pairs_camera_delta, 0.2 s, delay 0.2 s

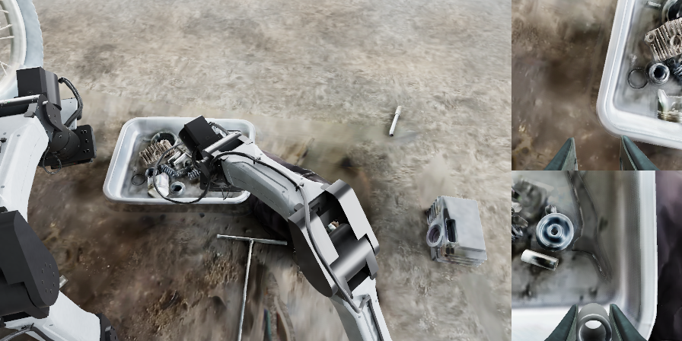R -63 21 894, 1 14 99, 100 2 -1, 20. L -363 -29 810, -9 20 97, 97 -19 13, 30. Camera 830, 0 -58 -81

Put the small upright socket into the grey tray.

R: position x=-45 y=+1 z=+34 rotation rx=+1.3 ry=+0.9 rz=-0.9 grip=-5 | L: position x=+0 y=+0 z=+0 rotation rx=+0.1 ry=-0.1 rz=+0.0 grip=-1
